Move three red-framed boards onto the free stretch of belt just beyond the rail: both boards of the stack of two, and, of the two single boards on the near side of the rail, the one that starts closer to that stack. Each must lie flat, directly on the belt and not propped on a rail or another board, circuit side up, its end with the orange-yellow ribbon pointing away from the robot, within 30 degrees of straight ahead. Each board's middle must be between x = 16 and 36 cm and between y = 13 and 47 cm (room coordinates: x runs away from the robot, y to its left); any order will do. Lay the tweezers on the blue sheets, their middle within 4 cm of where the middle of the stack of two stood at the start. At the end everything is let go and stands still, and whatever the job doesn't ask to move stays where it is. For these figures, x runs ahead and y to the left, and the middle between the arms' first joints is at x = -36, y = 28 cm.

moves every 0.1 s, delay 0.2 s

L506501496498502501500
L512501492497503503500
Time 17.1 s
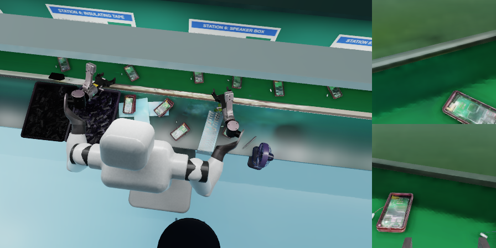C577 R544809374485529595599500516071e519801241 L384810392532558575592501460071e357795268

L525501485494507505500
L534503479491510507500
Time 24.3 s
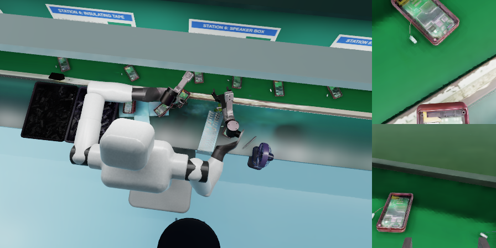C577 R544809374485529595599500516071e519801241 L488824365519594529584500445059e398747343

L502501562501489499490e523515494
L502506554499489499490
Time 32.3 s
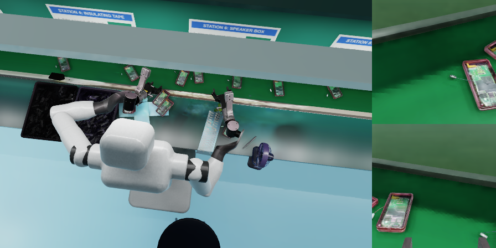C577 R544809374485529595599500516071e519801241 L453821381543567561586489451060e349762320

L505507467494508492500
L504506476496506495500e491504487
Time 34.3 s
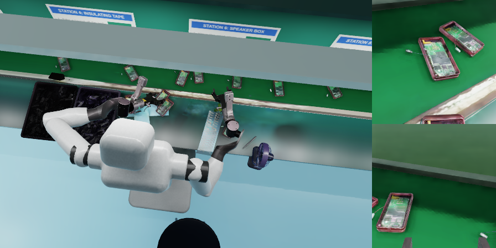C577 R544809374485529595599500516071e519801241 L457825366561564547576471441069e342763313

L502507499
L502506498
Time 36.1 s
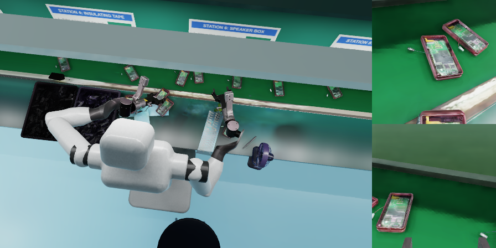C577 R544809374485529595599500516071e519801241 L457825368558566548578472444059e345764314

L482497557504484507490
L481498559505483508490e523512512
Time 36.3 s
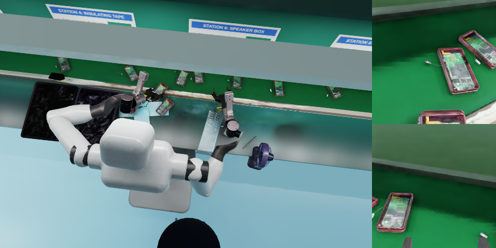C577 R544809374485529595599500516071e519801241 L455823376551567554583477450059e347764317

L481498559504484508490e526513512
L482500558504484507490
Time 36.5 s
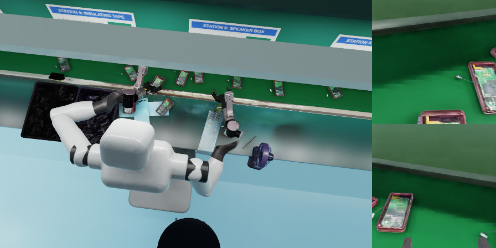C577 R544809374485529595599500516071e519801241 L450823388540568561590484460059e351765320

L482503554504484507490
L484504549503486507490
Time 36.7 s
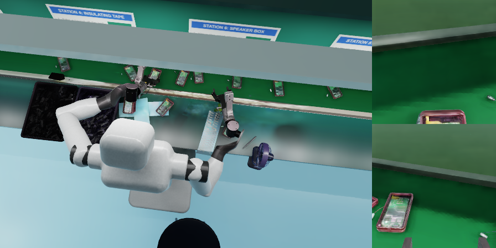C577 R544809374485529595599500516071e519801241 L446823400528569567595490470059e356768322

L489511535502490504490
L493518522502494502490
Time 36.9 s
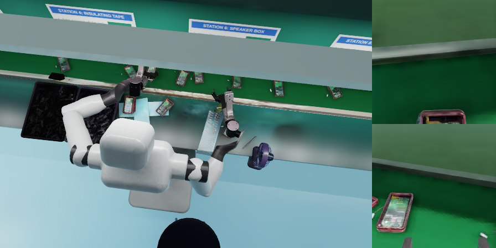C577 R544809374485529595599500516071e519801241 L442825410517568571598496480059e361769325

L497522509501497501490e512512497
L499521502e508512495
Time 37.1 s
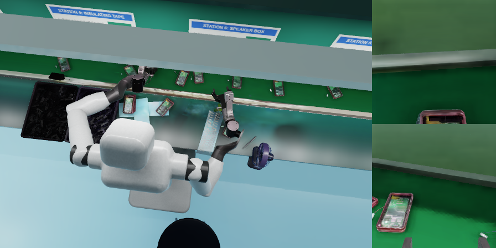C577 R544809374485529595599500516071e519801241 L440827417511567573599499486059e366770327

L501514499
L500506500
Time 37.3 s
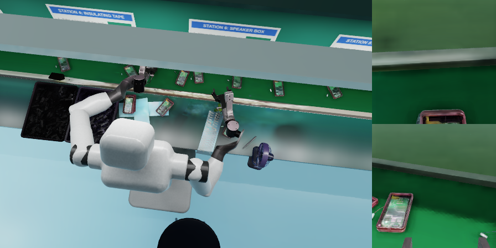C577 R544809374485529595599500516071e519801241 L439832418509567574599500488059e368772327

hold
hold
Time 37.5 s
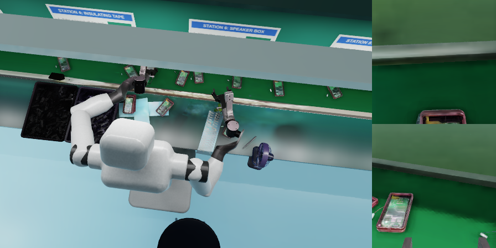C577 R544809374485529595599500516071e519801241 L440834418509567573599500488059e369773326

hold
hold
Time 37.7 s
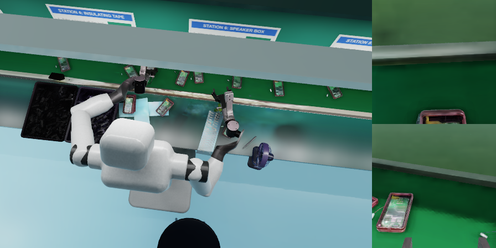C577 R544809374485529595599500516071e519801241 L440834418509567574599500488059e369773326

R500501498498497498460 L500501500500500500514
R501502497496494495460 L500500500500500500513
R503504494492488490462 L499494499500500500510
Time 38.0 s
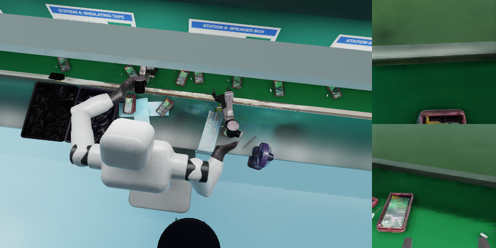C577 R544809374484529594599500517065e520801241 L440834418509567574599499488059e369773326

R503505491489483486481 L500488498
R506505490488480484492 L500476494500501500500
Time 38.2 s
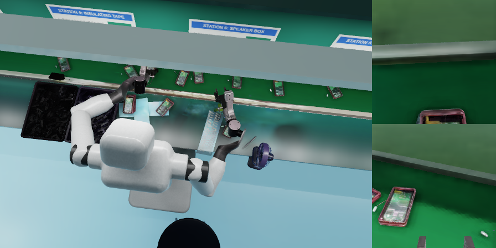C577 R544810373479534592597496523036e525799241 L440835418509567573599499488068e369773326

R506506489487479483500 L501468489
R507506489487479482500 L507472475501506500500
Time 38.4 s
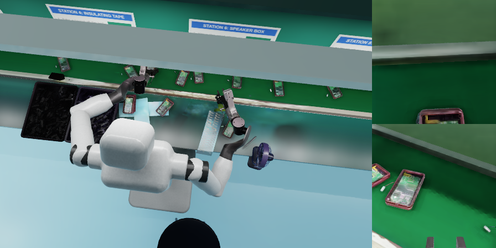C577 R544811371471543585592489537023e534796241 L440832416509568573599499488069e368773326

R506505489486479482500 L514482461501510500500
R507505489486479483500 L517494447500513500500e481507483
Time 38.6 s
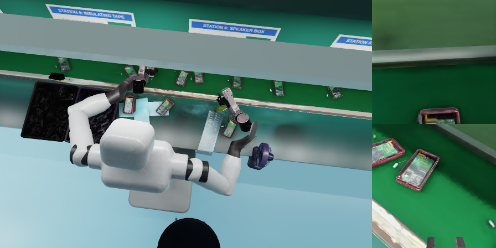C577 R545813368465555576584482552023e545790243 L441826413511568573599499486069e365771326

R507504490487479483500 L520501440500514500500e482510480
R507504490487479482500e542450523 L521504438500514500500
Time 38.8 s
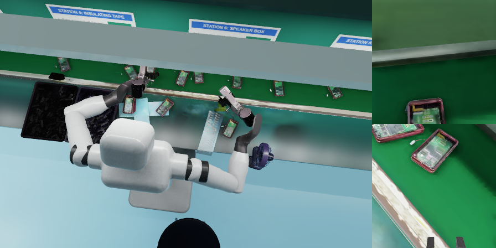C577 R546814366461567564572479566023e555784247 L444823405516567572598500478069e361771323

R506504490487479482500e537448525 L521503438500515500500
R509505488487478482500 L521503438499515500500
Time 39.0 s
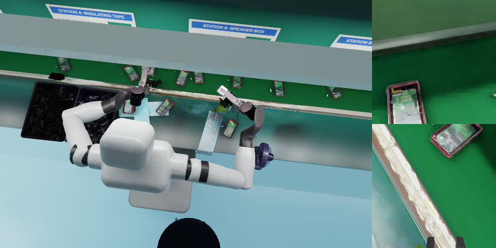C577 R547815363461577551558478578023e563775251 L448823392524567570595500468069e358773320

R508504489487478483500 L521503438499515500500e492510484
R507502492487479483500 L521503440500514500500e495512484
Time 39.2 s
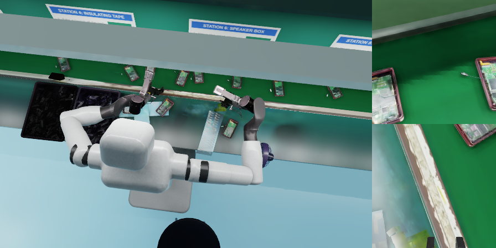C577 R548817360464586537542480588023e569766257 L453824380531567568591500459069e355774317

R506501493488479483500e515451534 L519504442499513500500
R513501485489479483500e513446526 L513503458499510500500
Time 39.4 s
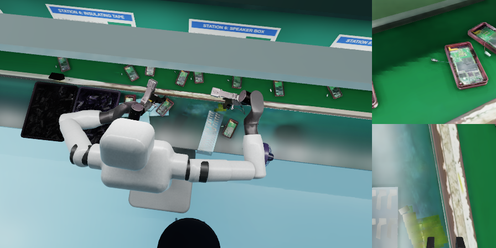C577 R549819358470593522525485596023e572761263 L457824368538567564586500449069e354776314

R516500479490478483500e509449520 L508501473500506500500
R522501465494478485500e509460494 L503500487
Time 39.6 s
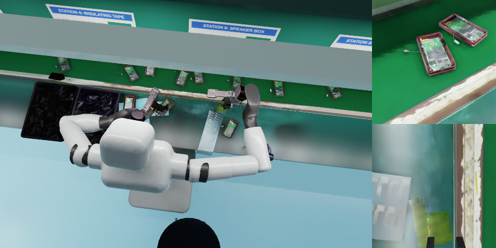C577 R549820355477597511510491599023e574753269 L461825358543567560581499442069e353777312

R525500453498478487500e509469470 L501500495
R526502445501480490500
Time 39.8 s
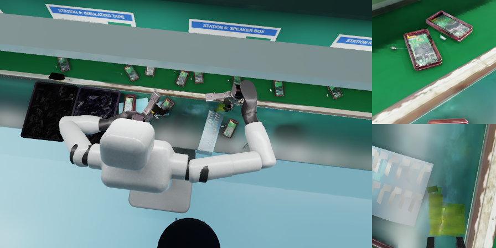C577 R552820350486599503494497600023e576744270 L463825353545567559580499439069e353777311

R524504441502481493500
R525506436501482493500
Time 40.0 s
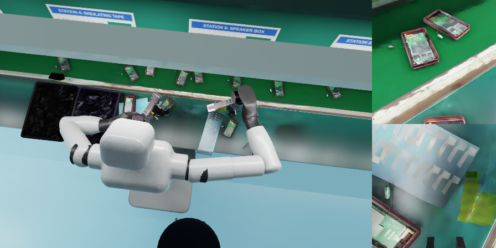C577 R557821341495600501478498597023e577738264 L463825353546567559579499439069e353778311

R524506436501481493500
R523507439500483494500 Le500504496
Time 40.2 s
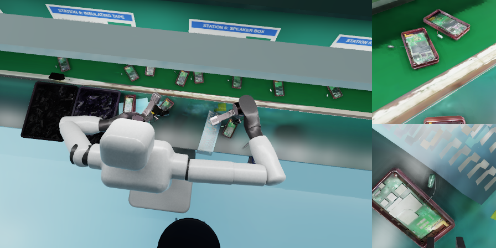C577 R562821329500600503464497593023e578732253 L463825353546567559579499439069e353778311

R523508441500486495500 Le500504496
R522510451500490497500
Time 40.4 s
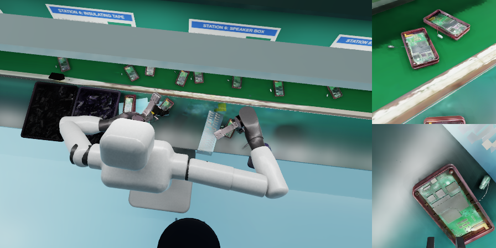C577 R567822318504600505451498587023e576725242 L463825353545567559579500439069e353778311

R520513457499495498500e488473483
R514510472e493482493
